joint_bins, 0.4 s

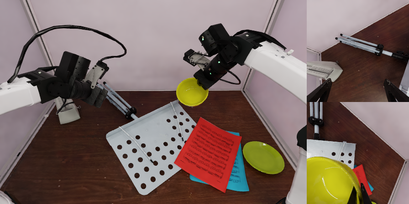R joints 33 105 116 -66 10 -12, 399 -178 293, 57 16 -81, 58 -77 26, 6. L joints -32 84 76 -32 -20 8, 389 225 261, 78 -9 -62, -36 -88 -32, 86. Camera -163 0 661, 77 0 -63, 0 -100 0

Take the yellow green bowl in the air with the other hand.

128 128 128 128 128 128 0 108 130 132 130 132 151 234
